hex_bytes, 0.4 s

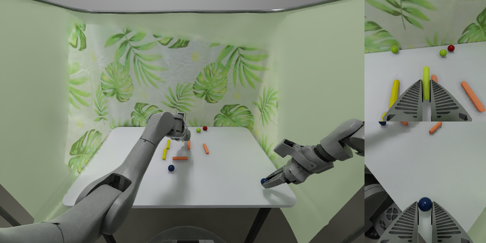R 360 534 408, -30 91 27, 69 1 72, 31. L 7 520 707, 11 69 71, 99 0 -16, 17. Base. Camera 596, 0 50 86, 100 0 0

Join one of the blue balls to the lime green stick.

A207AB89E8DD7DF5E9FFF6F185B7295F37E1A11FFF800800800
